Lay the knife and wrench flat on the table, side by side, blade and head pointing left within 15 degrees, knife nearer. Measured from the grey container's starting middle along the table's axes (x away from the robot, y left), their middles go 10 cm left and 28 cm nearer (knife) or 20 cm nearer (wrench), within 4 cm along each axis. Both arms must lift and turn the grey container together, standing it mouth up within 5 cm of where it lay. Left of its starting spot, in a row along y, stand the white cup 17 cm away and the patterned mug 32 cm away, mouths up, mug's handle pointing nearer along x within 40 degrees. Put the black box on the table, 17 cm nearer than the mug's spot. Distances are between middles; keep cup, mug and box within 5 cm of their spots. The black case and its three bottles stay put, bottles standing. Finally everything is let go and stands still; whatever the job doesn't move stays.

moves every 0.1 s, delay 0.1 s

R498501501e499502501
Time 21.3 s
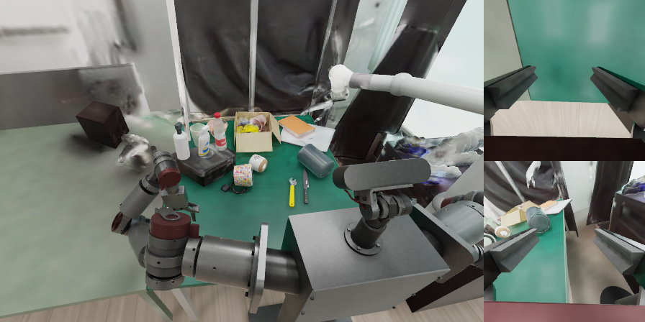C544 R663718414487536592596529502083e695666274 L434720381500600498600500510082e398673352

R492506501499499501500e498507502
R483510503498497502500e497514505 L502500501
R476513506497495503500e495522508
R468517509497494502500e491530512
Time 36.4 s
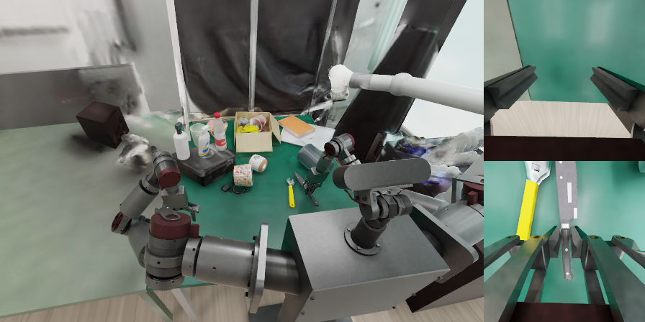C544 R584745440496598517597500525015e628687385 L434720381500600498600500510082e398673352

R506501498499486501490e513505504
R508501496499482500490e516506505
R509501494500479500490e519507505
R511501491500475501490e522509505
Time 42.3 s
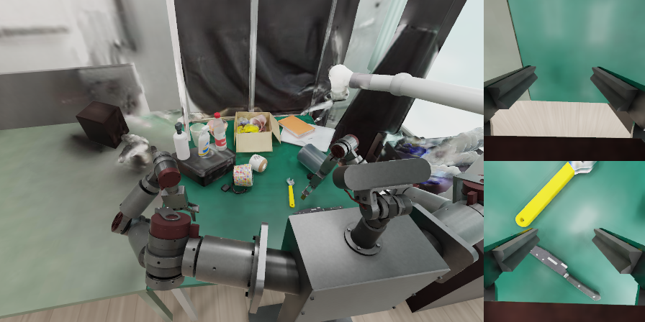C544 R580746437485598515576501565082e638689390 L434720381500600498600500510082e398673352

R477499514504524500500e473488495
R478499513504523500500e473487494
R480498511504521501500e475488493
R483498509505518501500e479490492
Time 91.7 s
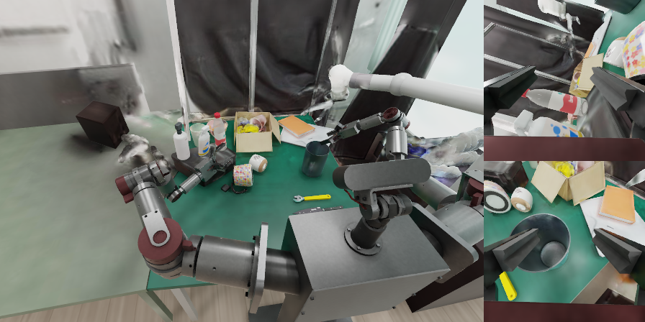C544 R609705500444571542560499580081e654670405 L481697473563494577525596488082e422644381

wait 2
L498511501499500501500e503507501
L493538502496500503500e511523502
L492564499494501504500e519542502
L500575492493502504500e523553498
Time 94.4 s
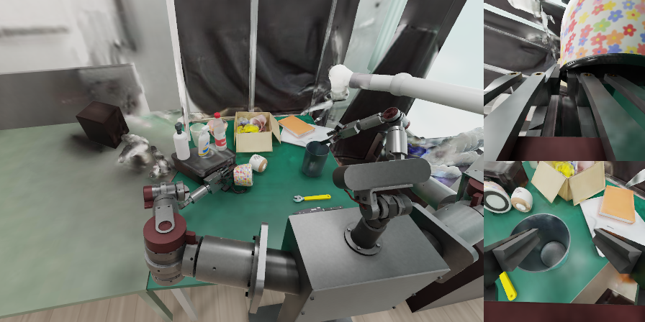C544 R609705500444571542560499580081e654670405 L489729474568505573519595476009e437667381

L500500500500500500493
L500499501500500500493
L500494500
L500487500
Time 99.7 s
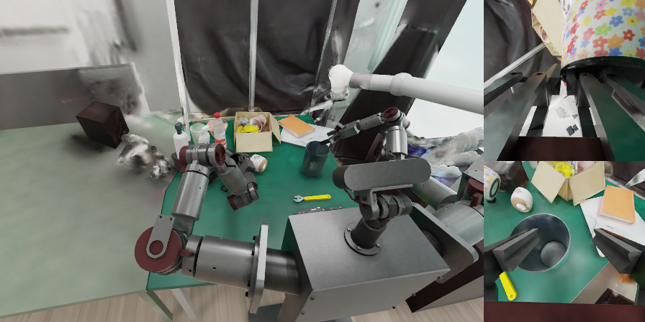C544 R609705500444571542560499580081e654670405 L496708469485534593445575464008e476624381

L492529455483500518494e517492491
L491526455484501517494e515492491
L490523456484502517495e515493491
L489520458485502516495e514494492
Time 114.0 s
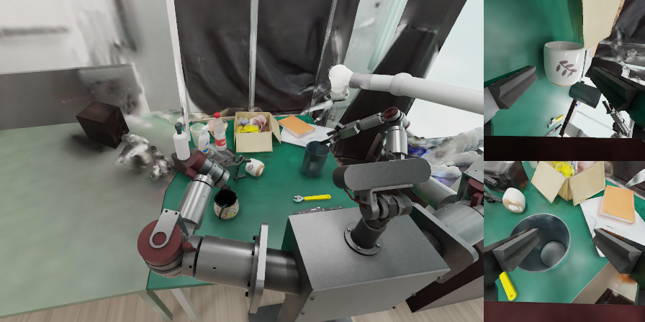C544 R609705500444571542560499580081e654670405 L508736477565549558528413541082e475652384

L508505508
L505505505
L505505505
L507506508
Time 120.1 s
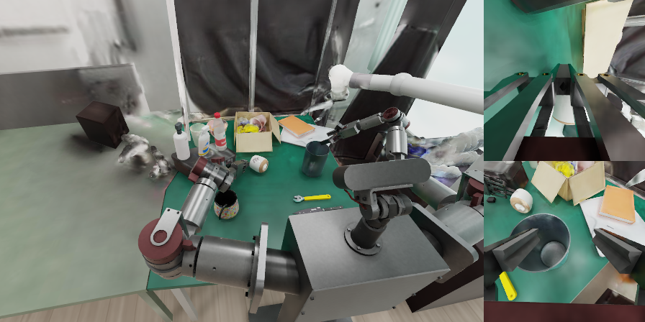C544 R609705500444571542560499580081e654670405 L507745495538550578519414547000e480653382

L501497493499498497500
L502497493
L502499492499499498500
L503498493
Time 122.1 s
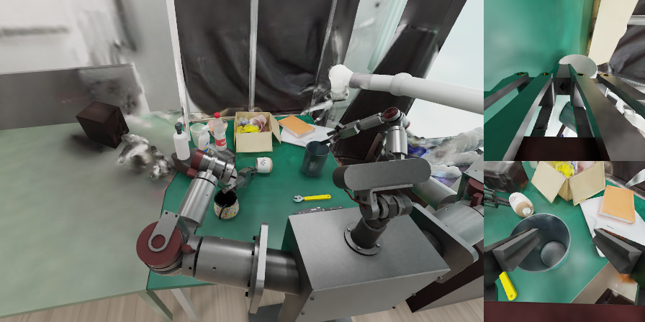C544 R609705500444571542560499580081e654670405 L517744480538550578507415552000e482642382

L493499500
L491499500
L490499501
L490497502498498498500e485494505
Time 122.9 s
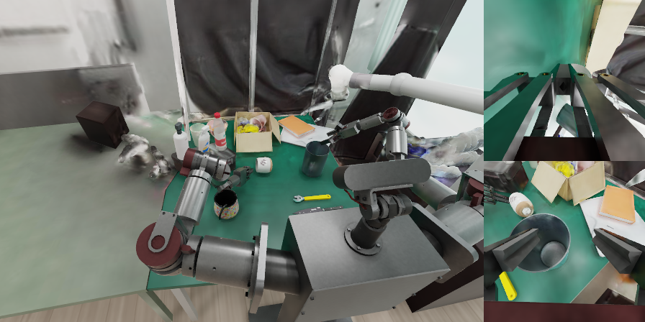C544 R609705500444571542560499580081e654670405 L510743480538551577501417555000e475639384

L491490506495495493500
L492491505495495493540
L490490505493493491540
L492491505495495493533
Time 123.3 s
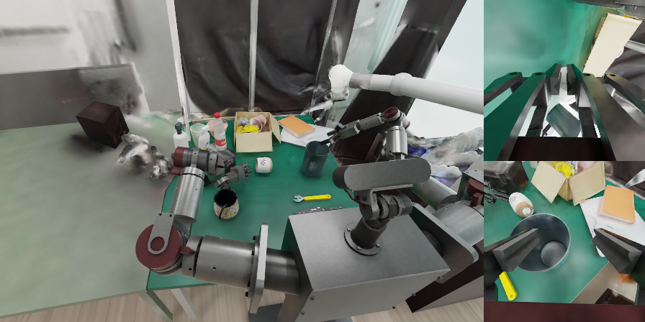C544 R609705500444571542560499580081e654670405 L507741481537555575486424563018e469634386

L492490506495494493514
L491490505493493491500
L492490505495495494500
L494495504499498498500
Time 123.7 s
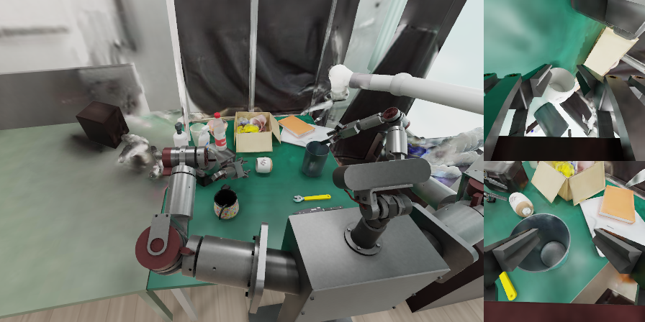C544 R609705500444571542560499580081e654670405 L504737483537558573472433568041e461631387

L498498502
hold
hold
hold
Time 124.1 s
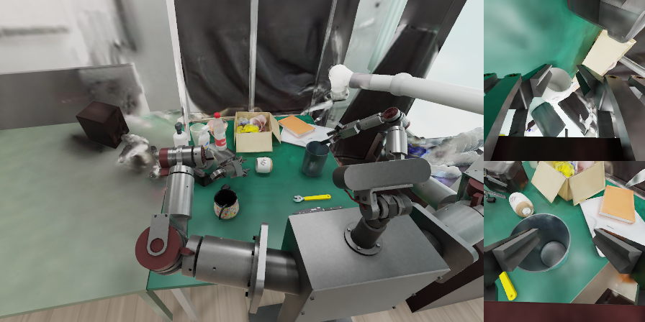C544 R609705500444571542560499580081e654670405 L504736483537558573470433568041e459630387

L502501506500499498533
L506503511499498497533
L504505507499499498522
L504505507499499498505
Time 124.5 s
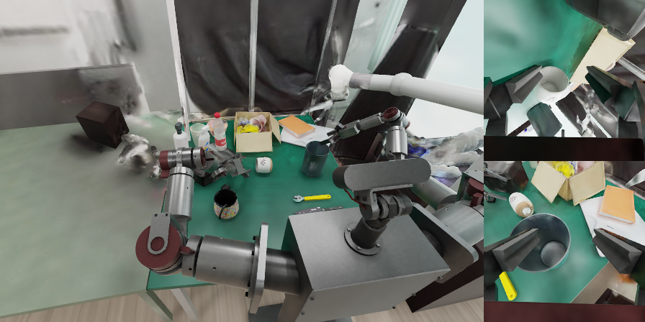C544 R609705500444571542560499580081e654670405 L506736486538557573467434568071e459632387

L505505510499498497500
L504504507
L504505507499499498500
L506504510499498496500
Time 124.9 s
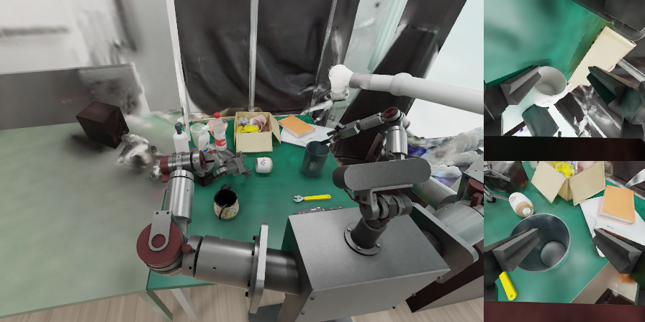C544 R609705500444571542560499580081e654670405 L507737490538556574463436568074e458637387

L504505507
L503505504500500499500
L504503506500499499500
L504503506499499499500
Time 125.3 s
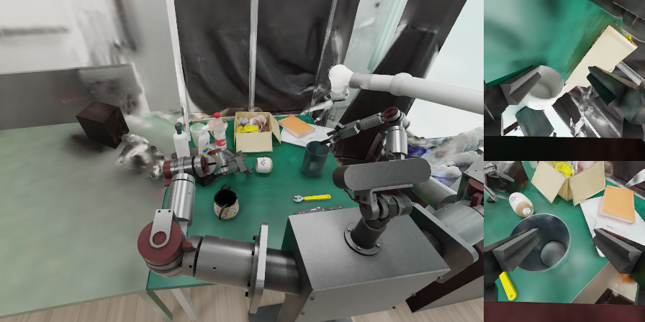C544 R609705500444571542560499580081e654670405 L508738494539555574459439567074e459642387

L504503506500499499500
L507503505500500499500
L510504503499499497500
L511502500
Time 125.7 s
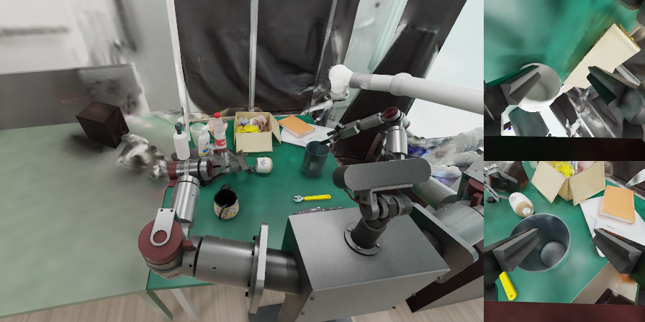C544 R609705500444571542560499580081e654670405 L511739496539555574455441567074e463645386

L510502496
L509501495
L508500495
L507500495
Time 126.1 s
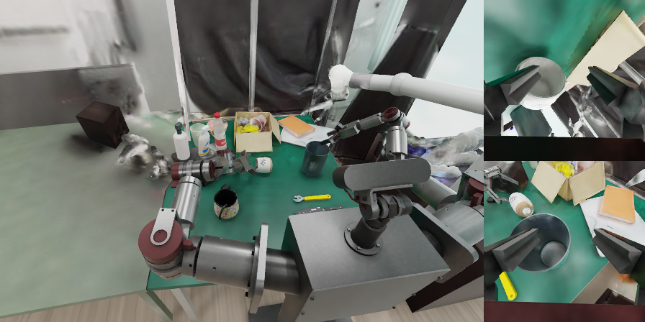C544 R609705500444571542560499580081e654670405 L515739495539554574456440567074e465646386

L506500495
L504500497
L504500498
L505500497
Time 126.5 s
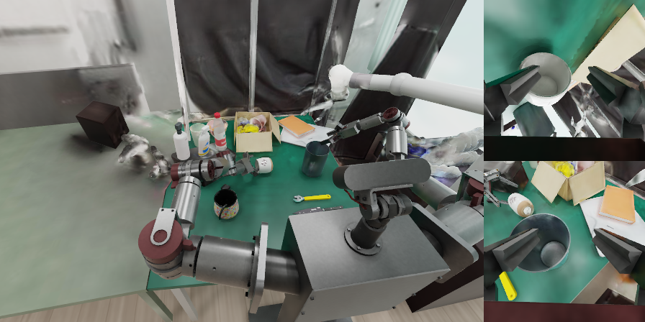C544 R609705500444571542560499580081e654670405 L518740493539554574456440567074e464645386

L505500497
L504499498
L504499498
L504499498
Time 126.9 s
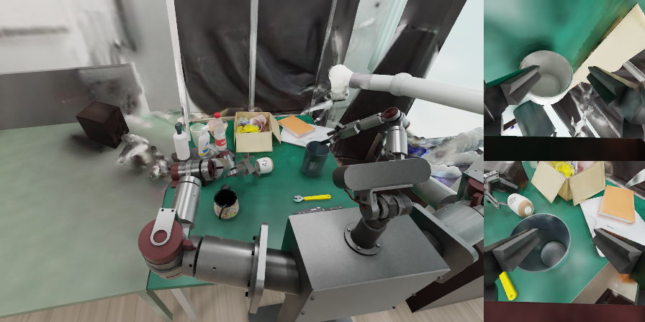C544 R609705500444571542560499580081e654670405 L519740492539554574455441567074e465645386

L503499499
L503499499
L503500498
L503499499
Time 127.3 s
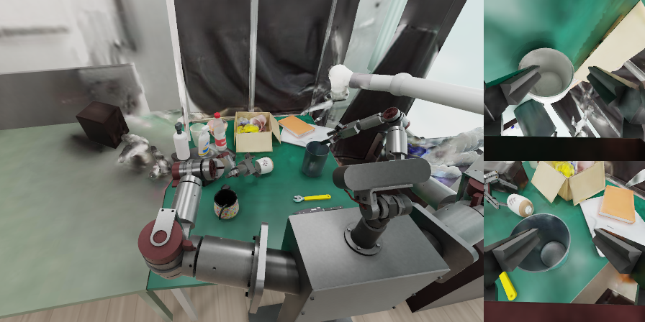C544 R609705500444571542560499580081e654670405 L520740491539554574455441567074e466644386

L503499499
L502500499
L502500500
hold
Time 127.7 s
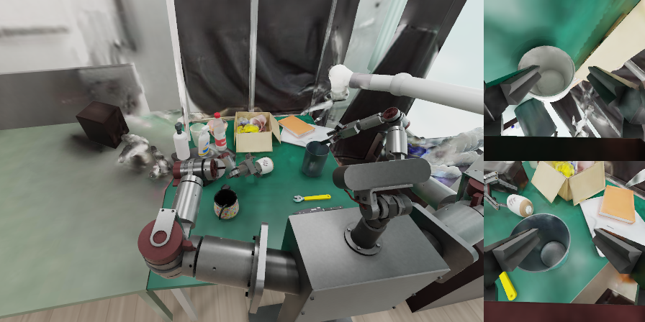C544 R609705500444571542560499580081e654670405 L521740490539554574455441567074e467644386

L502500499
L502499499
L502499499
L502499499
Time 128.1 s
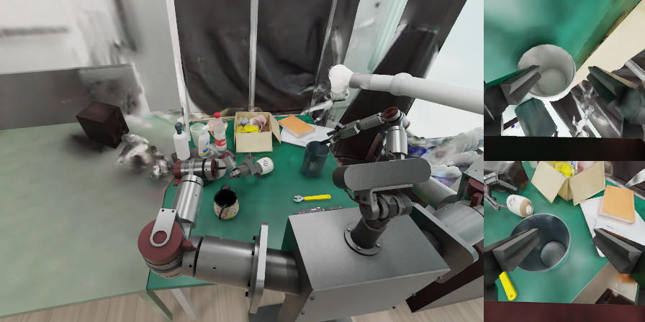C544 R609705500444571542560499580081e654670405 L522740490539554574455441567074e467644385

L503500499
L502500500
L502499499
hold
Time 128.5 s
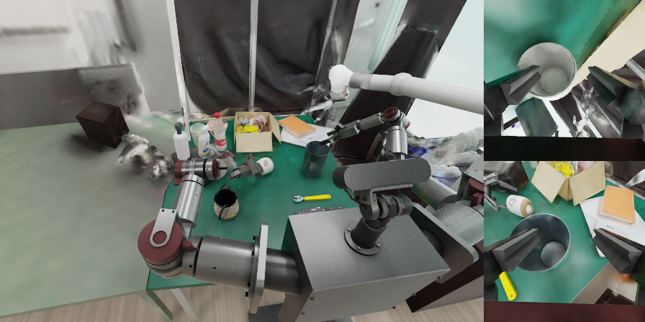C544 R609705500444571542560499580081e654670405 L523740490539554574455441567074e468644385

hold
hold
hold
L497500503498495499473
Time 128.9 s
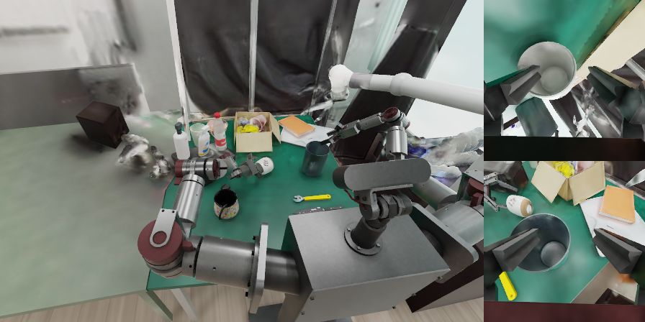C544 R609705500444571542560499580081e654670405 L523740490539554574455441567074e469643385

L494501506496489498473
L494501506496487497482
L494500506496488496500
L498499503498494498500
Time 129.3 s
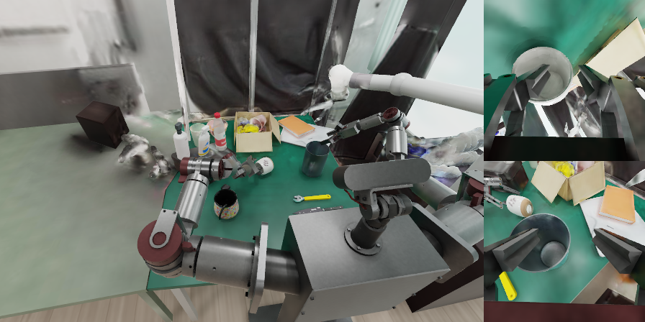C544 R609705500444571542560499580081e654670405 L520741491530558576444446563047e473643384

L500500501499499500460
L500500500500500500460
L499501500500499500466
L501500500500500500486
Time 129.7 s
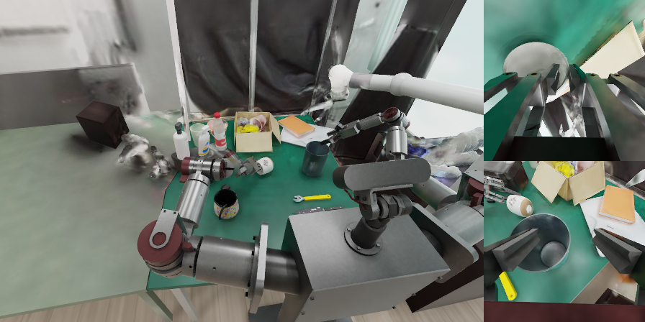C544 R609705500444571542560499580081e654670405 L520740493528558577441447561012e474642384

L501500499500501500493
L499500500500500500494
L499500500500499500494
hold
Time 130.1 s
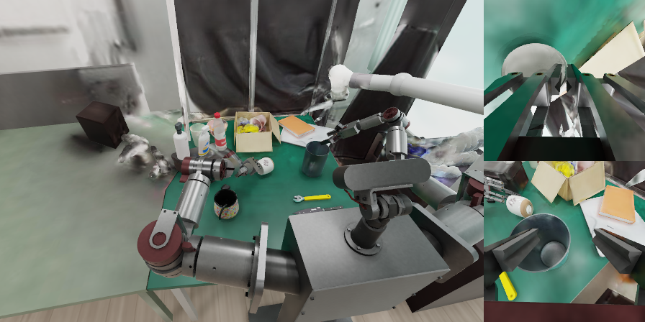C544 R609705500444571542560499580081e654670405 L520739493528558577440448561008e474642384

L501494500
L500488500
L499485500
L500483502
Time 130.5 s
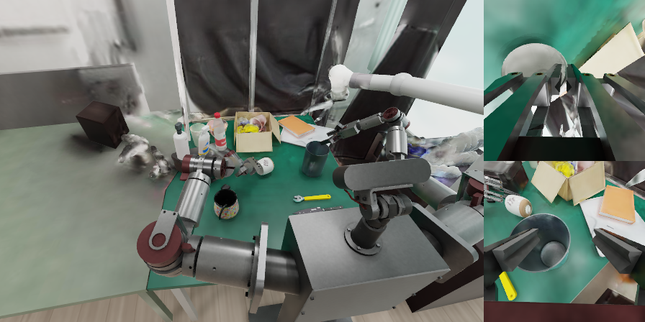C544 R609705500444571542560499580081e654670405 L520738491527559576441447562008e475640384

L500483502
L499484501
L500489502
L500495502
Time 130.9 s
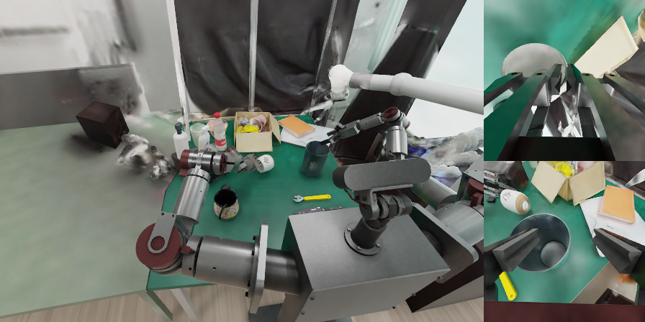C544 R609705500444571542560499580081e654670405 L521732492527558576441447561008e475635384

hold
hold
hold
L501500500499499498494e498500500
L505499499498497494494e498501500
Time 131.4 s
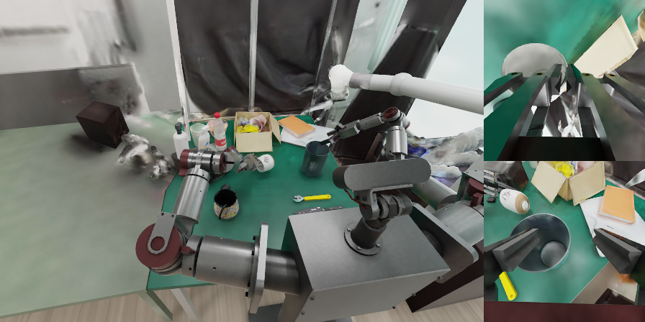C544 R609705500444571542560499580081e654670405 L521732491527559576441448561007e475634384

L509499498497494490494e500502500
L514498498495490484494e501503500
L519498497493487479494e502504499
L522498496492485475494e503505499
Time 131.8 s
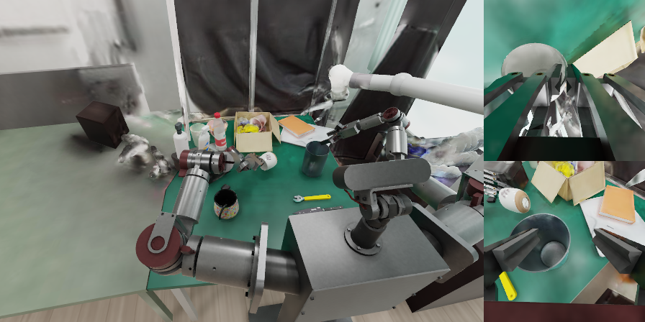C544 R609705500444571542560499580081e654670405 L524730491529558576426463556007e475634384

L525497495490482471494e503505499
L526497495488480468494e503506499
L528496494486478465494e503506499
L528496493485477463494e503507499
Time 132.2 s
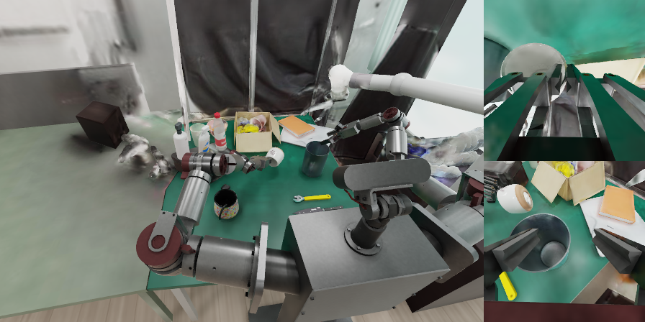C544 R609705500444571542560499580081e654670405 L535729490533556576406510534007e476636383

L528496493483475461494e503507499
L528496493481474459494e504508498
L526497492480473459494e504508498
L525498492480473459494e504508498
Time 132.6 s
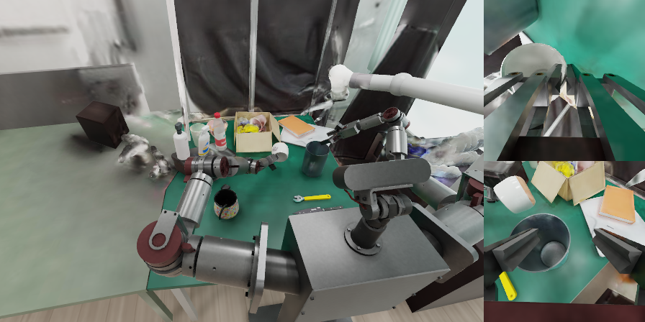C544 R609705500444571542560499580081e654670405 L546727487537556574425565489007e477639383

L524498492478472457494e503508498
L522500491477473460494e503508498
L521500491477473460494e503508498
L520501490476472460494e503507498
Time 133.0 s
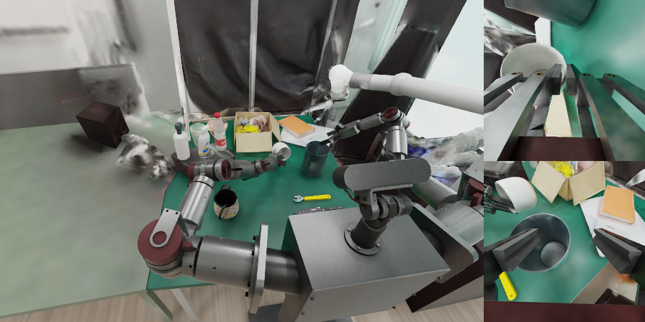C544 R609705500444571542560499580081e654670405 L555726484541557572489581443007e479642382

L517502491477475464494e503507498
L517502490477475464494e503506498
L514503491478477468494e502506498
L513503491480479471494e503506498
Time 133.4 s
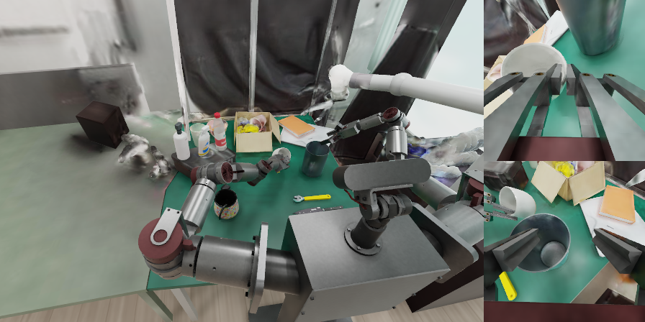C544 R609705500444571542560499580081e654670405 L561727480544558568551546428007e480645381

L513504491480479473494e502506498
L511503492484484478494e502505498
L510504491484484478494e501503499
L507502494489490486494e501503499
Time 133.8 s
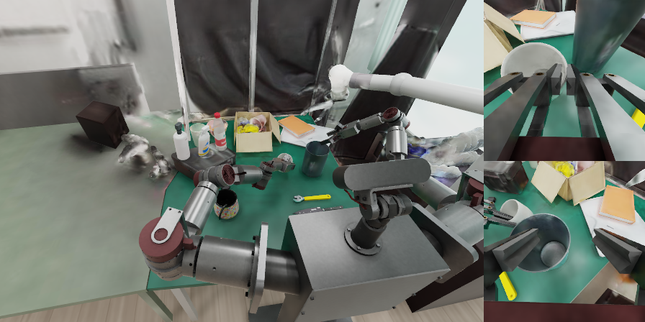C544 R609705500444571542560499580081e654670405 L566728476547560565580501441007e481647380

L506501496492492489494e501503499
L504500498495495493494e501502499
L502499499e501501500
L502498500
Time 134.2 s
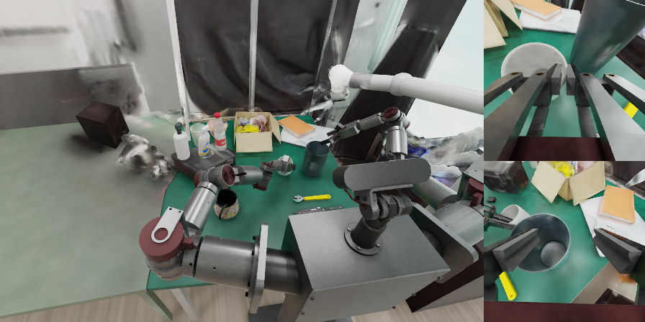C544 R609705500444571542560499580081e654670405 L567729475548561563585486449007e481647380

hold
hold
hold
hold
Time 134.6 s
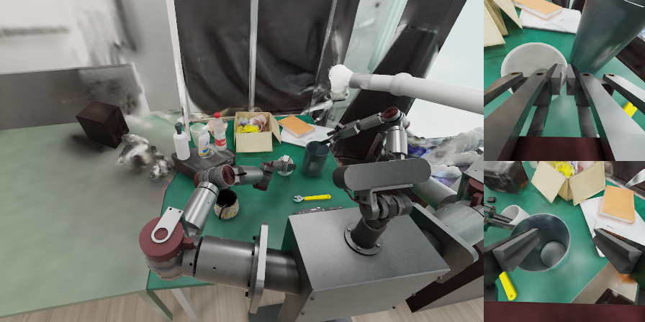C544 R609705500444571542560499580081e654670405 L567729475548561563585485450007e481647380

L501502501
L502505503
L503506503
L504505502
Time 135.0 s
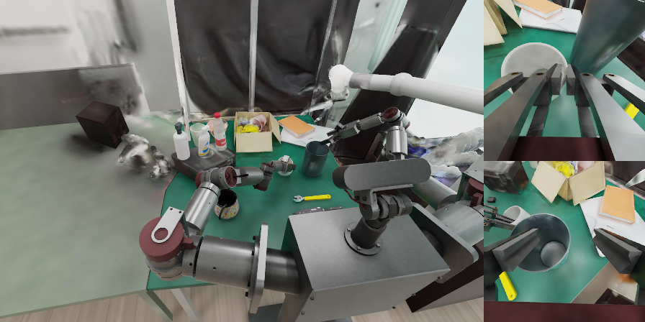C544 R609705500444571542560499580081e654670405 L567731476548561563585484450007e483648379

L503506503
L504505503e520503490
L504504502
L505504501
